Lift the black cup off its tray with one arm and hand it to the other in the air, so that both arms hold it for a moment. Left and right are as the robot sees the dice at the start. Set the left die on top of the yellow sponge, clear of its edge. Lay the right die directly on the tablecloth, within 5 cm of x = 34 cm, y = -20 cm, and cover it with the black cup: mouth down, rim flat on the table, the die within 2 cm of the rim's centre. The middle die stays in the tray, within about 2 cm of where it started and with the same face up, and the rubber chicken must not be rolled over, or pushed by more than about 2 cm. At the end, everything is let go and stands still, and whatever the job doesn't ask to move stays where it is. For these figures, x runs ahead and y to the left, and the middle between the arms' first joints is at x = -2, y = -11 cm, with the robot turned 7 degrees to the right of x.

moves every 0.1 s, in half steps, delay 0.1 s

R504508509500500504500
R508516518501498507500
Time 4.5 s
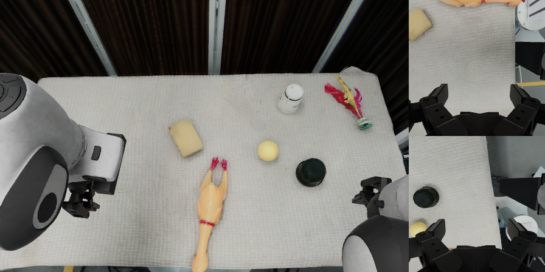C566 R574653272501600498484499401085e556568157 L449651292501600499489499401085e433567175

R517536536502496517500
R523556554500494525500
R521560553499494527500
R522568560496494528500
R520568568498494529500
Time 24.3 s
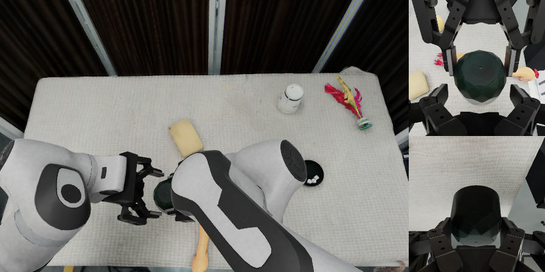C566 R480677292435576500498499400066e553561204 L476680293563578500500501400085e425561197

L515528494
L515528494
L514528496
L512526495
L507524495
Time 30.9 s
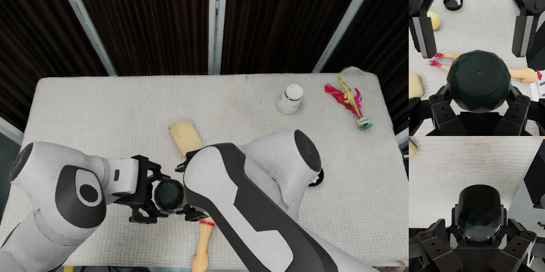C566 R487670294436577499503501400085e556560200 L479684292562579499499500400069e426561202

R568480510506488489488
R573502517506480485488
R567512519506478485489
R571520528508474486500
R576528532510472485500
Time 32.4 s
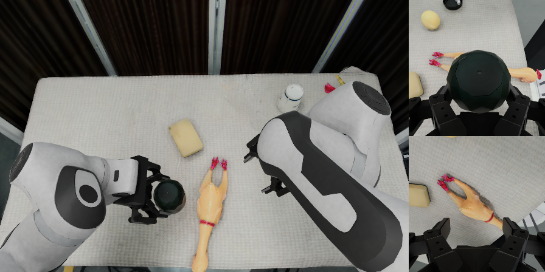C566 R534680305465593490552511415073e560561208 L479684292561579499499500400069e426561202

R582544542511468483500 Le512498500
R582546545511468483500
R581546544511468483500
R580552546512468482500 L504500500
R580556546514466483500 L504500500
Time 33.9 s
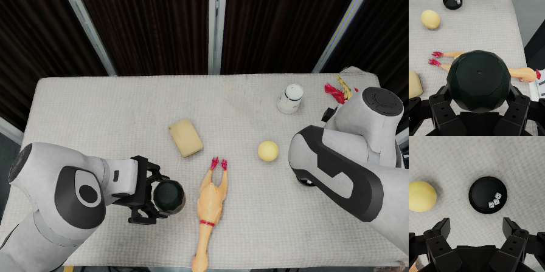C566 R573701316496600496589502454073e563567225 L479684292561579499500499400069e427561202

R520524527506488494500
R521524525506490494500
R519524524506490494500
R519524524506490494500
R515522522505490496500
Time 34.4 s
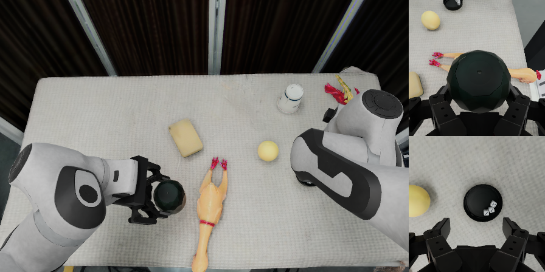C566 R576703318498600498591501459073e564568227 L479684292562579499499500400069e427561202

R512520520504492497500
R507516520504494497500
R506514519
R503512520
R503512520
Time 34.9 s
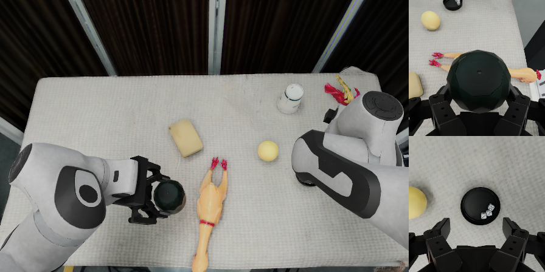C566 R577704318499600498592500460073e564568228 L479684292562579499499500400069e427561202

R504512518
R504512518
R504512518
R504512518
R504512518
R503512515
R500510512
R501506507
R498502504
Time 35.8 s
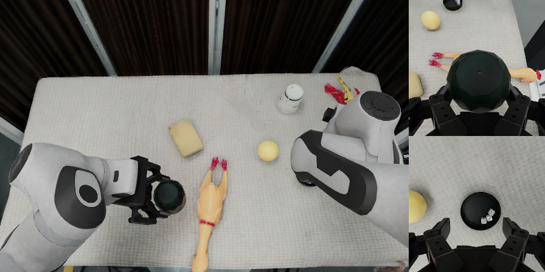C566 R578705320500600500592500462073e564569230 L479684292562579499499500400069e427561202

hold
R497496501
R497496501
R496496498
R496496498
R496498498
R496498498
R496498498
R496498498
R495508502500506500500
R493520505500512500500
R489542508500522500500
R486556513500530500500
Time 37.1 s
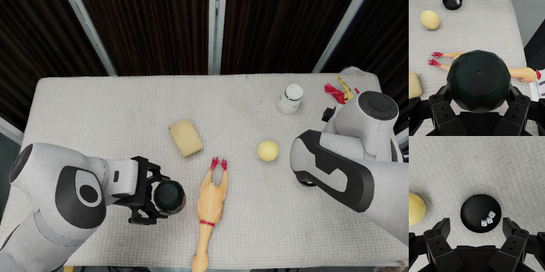C566 R578707321500600500591500459073e564570232 L479684292561579499499500400069e428561202

R485556515499530502500
R486552513499526502500
R486542513501520503500
R485532510501516503500
R486524508501514503500
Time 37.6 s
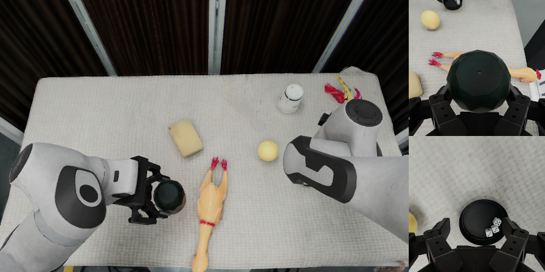C566 R578717322501600499587498450073e564574239 L479684292561579499499500400069e428561202

R488518505501514503500
R489516503501512503500
R493514501501510503500
R493512501503510504500
R494508499502510505500
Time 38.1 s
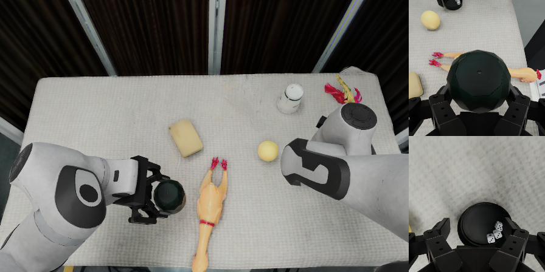C566 R578721322502600499586498449073e564576241 L479684292561579499499500400069e428561202

R496506498502510505500
R496502498500508504500
R494500499501506503500
R491500500501506503500
R491500500501506503500
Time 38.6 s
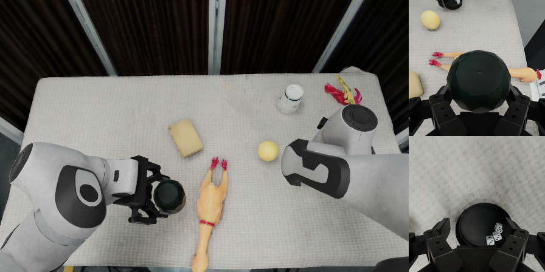C566 R579722322501600499585498448073e564577242 L479684292561579499499500400069e428560202

R491500500501506503500
R491500500501506503500
R491500500501506503500
R491500500501506503500
R491500500
R492500498
R492500498
R492500498
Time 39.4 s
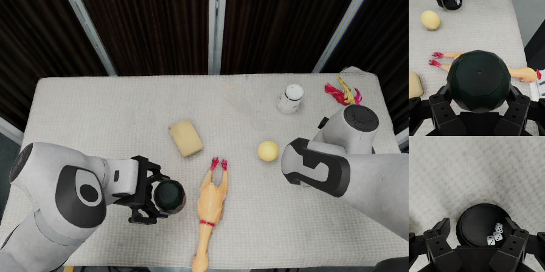C566 R579722322500600500584500446073e564577242 L479684292561579499499500400069e428560202

R492500498
R492500498
R490500497
R493500496
R496500495
R496500495
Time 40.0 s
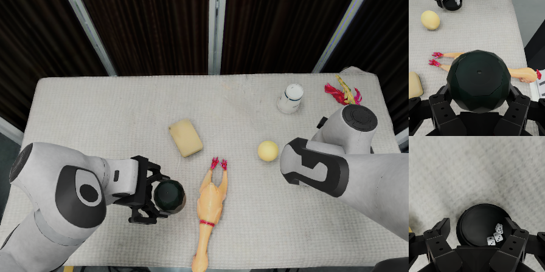C566 R578722322500600500584500445073e564577242 L479684292561579499499500400069e428560202

R498500495
R498500495
R498500495
R498500495
R498500495
R498500495
R500500496
R500500496
R501500494
R501500494
R498500495
R497500494
R496500495
R494500494
R497500494
R497500494
